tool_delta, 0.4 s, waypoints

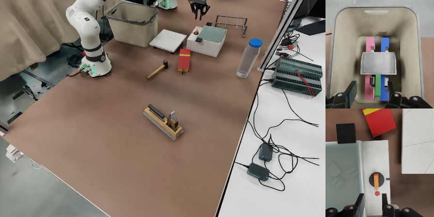R 236 643 1265, 0 100 -1, -88 0 48, 30. L -208 524 1364, -31 94 13, 39 0 92, 50. Camera 851, -3 81 59, 100 3 0

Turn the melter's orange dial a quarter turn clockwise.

R501501498500499500501 L500500500500500500499
